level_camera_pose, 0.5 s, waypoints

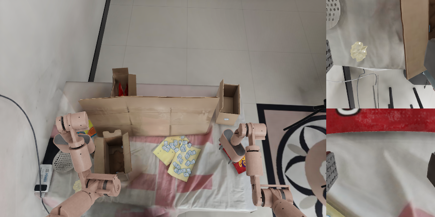R 342 1328 467, 0 100 0, 44 0 -90, 82. L -375 1156 405, -2 100 -1, 100 2 -3, 82. Camera 1398, 0 87 49, 100 0 0
R585832367500600500544500410082 L406789351498600499600502497082

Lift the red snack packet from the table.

R586840367500600500545500411082 L406789352498600499600502497082
